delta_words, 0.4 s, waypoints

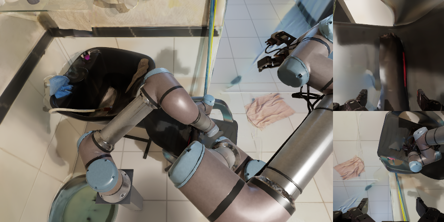R 411 571 558, -1 90 45, -100 -2 2, 88. L 198 1226 599, -12 97 -22, -95 -5 29, 88. Camera 1689, -2 84 54, 100 2 0

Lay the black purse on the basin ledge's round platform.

L left 13 down 74 near 10 tipnear 1 tipright 4
